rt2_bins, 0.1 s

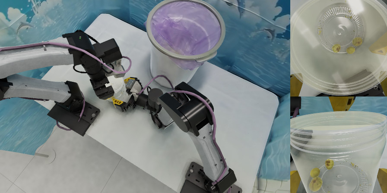R 146 180 44, -6 100 -5, 100 6 -2, 93. L 116 236 102, 5 -2 -100, -58 -82 -1, 92. Camera -99 -69 758, 35 18 -92, 49 -87 1

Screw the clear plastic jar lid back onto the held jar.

0 128 128 128 128 128 128 32 129 129 128 128 128 114 13
